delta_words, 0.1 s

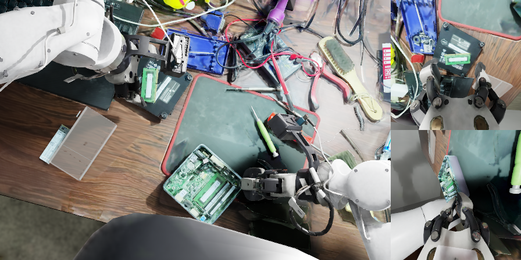R 90 965 87, -83 56 7, 56 81 14, 0. L -98 960 283, 33 94 -4, -11 -1 -99, 80. Camera 1008, 0 98 19, 100 0 0

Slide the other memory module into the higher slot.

R right 1 down 4 near 2 tipnear 1 tipright 1 L left 1 down 12 near 2 tipaway 0 open 1
